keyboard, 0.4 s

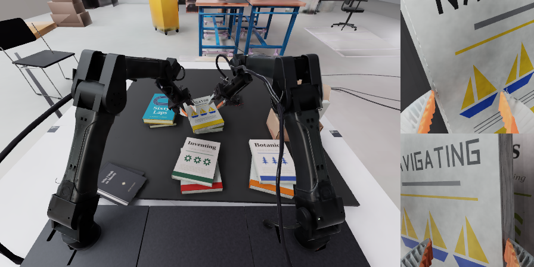R 67 441 640, -59 79 16, 80 54 25, 47. L -44 455 607, 53 84 12, 84 -53 5, 42. Camera 539, 0 70 72, 100 0 0

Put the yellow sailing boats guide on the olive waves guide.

R> d5 f6 w5 x1 L> d4 f7 w6 x1
